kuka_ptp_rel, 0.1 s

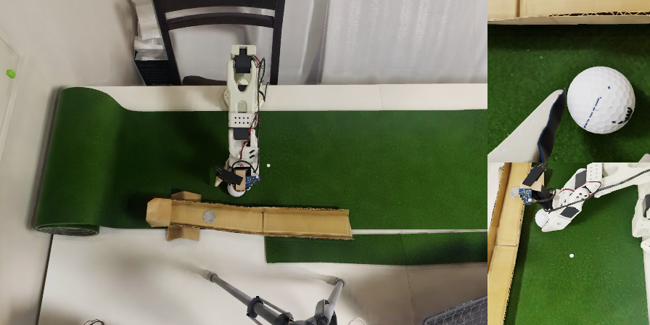R joints 0 -6 40 28 -86, 232 -2 30, 48 3 -88, 5 -100 0, 66. Camera 457 19 834, -33 -2 -94, -3 100 -1

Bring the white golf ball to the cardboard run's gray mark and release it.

PTP_REL {A1 -0.04, A2 0.48, A3 -0.33, A4 0.03, A5 -0.03}
GRIP(60.5)
